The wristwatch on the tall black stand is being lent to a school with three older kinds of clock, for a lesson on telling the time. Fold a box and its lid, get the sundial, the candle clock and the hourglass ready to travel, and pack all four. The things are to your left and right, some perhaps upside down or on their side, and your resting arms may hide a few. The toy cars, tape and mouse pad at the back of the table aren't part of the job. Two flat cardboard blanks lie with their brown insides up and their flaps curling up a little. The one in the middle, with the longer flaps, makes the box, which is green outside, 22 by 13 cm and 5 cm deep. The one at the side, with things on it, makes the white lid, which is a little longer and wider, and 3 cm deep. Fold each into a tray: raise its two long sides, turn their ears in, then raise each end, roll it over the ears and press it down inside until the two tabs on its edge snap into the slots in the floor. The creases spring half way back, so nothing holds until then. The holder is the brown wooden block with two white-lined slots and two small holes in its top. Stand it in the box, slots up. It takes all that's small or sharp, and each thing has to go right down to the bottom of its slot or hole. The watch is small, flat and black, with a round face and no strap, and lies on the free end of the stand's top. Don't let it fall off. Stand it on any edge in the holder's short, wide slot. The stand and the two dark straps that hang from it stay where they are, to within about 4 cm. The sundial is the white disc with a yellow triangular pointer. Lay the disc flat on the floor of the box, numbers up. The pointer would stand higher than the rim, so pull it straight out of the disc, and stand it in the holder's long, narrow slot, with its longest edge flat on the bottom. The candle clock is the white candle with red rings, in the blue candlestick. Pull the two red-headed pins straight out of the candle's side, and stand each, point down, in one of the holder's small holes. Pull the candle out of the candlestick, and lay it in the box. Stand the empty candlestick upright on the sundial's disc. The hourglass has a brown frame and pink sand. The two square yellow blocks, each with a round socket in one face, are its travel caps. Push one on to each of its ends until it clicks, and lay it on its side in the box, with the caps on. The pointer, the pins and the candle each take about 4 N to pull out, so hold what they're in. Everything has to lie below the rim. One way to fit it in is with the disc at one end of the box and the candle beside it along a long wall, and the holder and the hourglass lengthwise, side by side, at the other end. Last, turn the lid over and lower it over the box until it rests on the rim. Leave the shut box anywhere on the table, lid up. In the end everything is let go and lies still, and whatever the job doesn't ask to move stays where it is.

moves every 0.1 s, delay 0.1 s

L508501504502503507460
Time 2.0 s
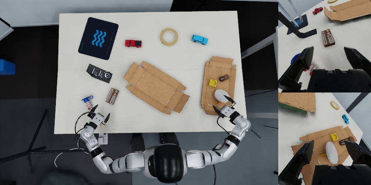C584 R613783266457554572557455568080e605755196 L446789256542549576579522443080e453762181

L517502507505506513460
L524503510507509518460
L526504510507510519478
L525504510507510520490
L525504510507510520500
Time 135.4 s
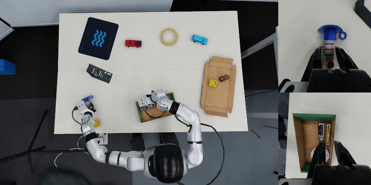C584 R511788265473596491470501595032e558732243 L419805265482576562589486543027e447748200

L500500500500500500479
L499500499500500500479
L499500499500500500479
hold
R508503497508500502500 L499488500
R517507494516500505500 L499477500
R517508491519499506500 L512469503501504498490
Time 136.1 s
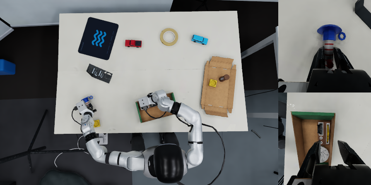C584 R514789265472596497472495596044e561733243 L418804264482577561589487543022e446747200

R511506490518497506500 L523465509503508496490
R506502494515497505500 L526470509503508496490
R506501497514498504500 L531476511503510495490
R506500499515498504500 L536479511503512494490
R507500500515499505500 L539479512503514493490e500500498
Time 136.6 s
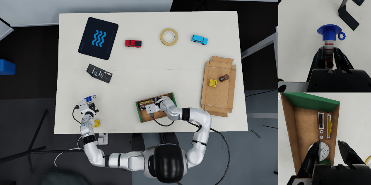C584 R520791263466592519472471591044e575736241 L427793265492577563593483533022e445740197

R507498502516499505500 L540480510503514493490e500503499
R506497502516499506500 L540479510503515494490
R506496503516498505500 L538479510503514495490
R505495503517498505500 L540479510503514495490
R504494503517498505500 L541479510503514494490
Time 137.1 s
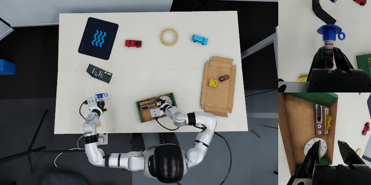C584 R524791265461583539474450582044e582739238 L444787268513576564595473513022e445740198

R506495501516499505500 L540480508503515494490e502506509
R506494502516499505500 L540482508502515494490e502509512
R505493502516498505500 L540482507502515494490
R504493502516498505500 L538481508502514495490
R503492501516497505500 L540485505501514494490
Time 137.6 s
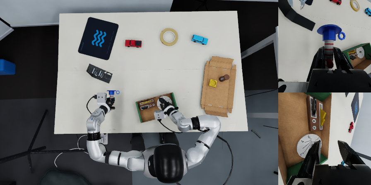C584 R528788266457570557478430568044e588741234 L461779272533572561593465492022e446741203

R502491500516497506500 L542485505501515493490
R502490500516497505500 L542484505501515493490
R501490499515497505500 L541483505501515493490
R501489499516497505500 L540484505501514494490
R502489499515497505500 L539485505501514494490
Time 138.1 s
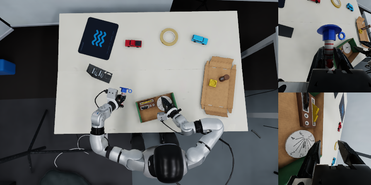C584 R531784268452552571481415550044e592743231 L479772274551568553586457472022e449742211

R500488498515496505500 L539485506501514494490
R500488498515496505500 L539484506501514493490
R500488497515496505500 L538484506502514494490
R500488497515496505500 L539484505502514494490
R499487498516496505500 L540483506502514494490
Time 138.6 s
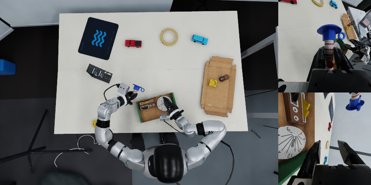C584 R533778270448532579485405528044e595743228 L496766276567562541574450455022e454742221

R499488497515496504500 L539482506501514493490
R499488497515495504500 L539482506502514494490
R498488496515495504500 L539483506502514494490e519484520
R498488496514495504500 L539483506502514494490e520483519
R496488495514494504500 L539482507502514494490
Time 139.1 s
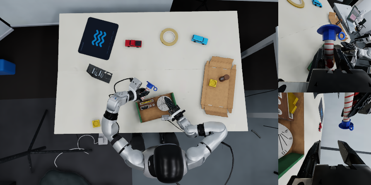C584 R533772271443511582488401505044e596744226 L513760279579555526558445440022e462739230

R496488494514494504500 L540483506502515494490
R497490495513494503500e503507494 L536483506502513494490
R497493495509495502500 L525487505502509496490
R494488495513494503500 L513491503502505498490
R492484494518492503500 L506492501503502499490
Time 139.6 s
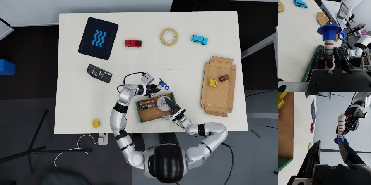C584 R533767271438494578492401485044e597745225 L526755281586549512543441432022e472734237

R491484494520491504500 L506492500503502499490
R490488493517490503500 L507491499503502498490
R491490493513491502500 L506490499502502498490
R492492494510492501500 L507490499502503498490
R491494494509493502500 L505492499502502499490
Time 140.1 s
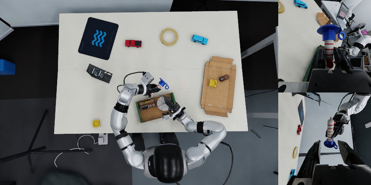C584 R530760271431473567497408461044e596746226 L527755281587548512542441431022e473733237

R491495495508493502500 L503497499
R491495496508493501500
R492495496508494501500
R494498495505495501500
R496500495502497501500
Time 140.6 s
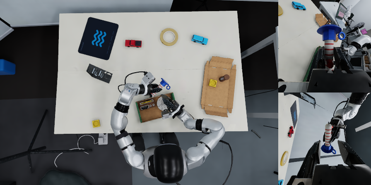C584 R527758271427465559501414450044e594746227 L528753281587548512541442430022e473733237

R497500495
R497500495
R497500495
R497500495
R499500496
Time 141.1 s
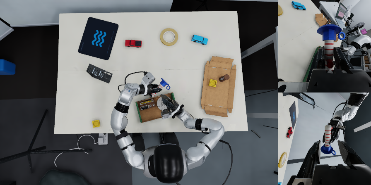C584 R526757271426464557502414449044e594747228 L528753281587548512541442430022e473733237

R499501497
hold
hold
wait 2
R492498506
R486496512499501501500
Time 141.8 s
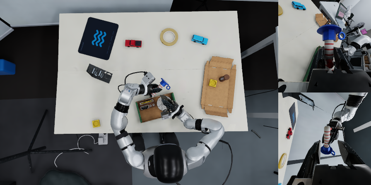C584 R526757270426464556503414449044e593747228 L528753281587548512541442430022e473733237

R487495515
R491495515
R492495513
R492496511
R494497509
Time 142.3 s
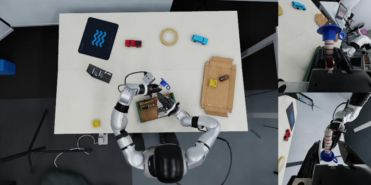C584 R520756274426463557504414449044e589748231 L528753281587548512541442430022e473733237

R495497508
R495496508
R494495508
R494495508
R496496507
